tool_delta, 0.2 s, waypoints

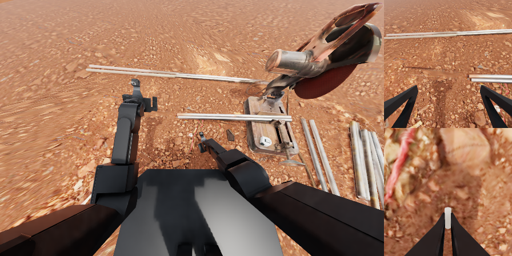R 92 794 277, -7 98 19, 93 0 36, 8. L -243 409 402, -8 51 86, 99 13 1, 100. Base. Camera 809, 0 87 49, 100 0 0

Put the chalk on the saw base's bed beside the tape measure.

R500500484500496500492 L498505500498498502499 B500500500
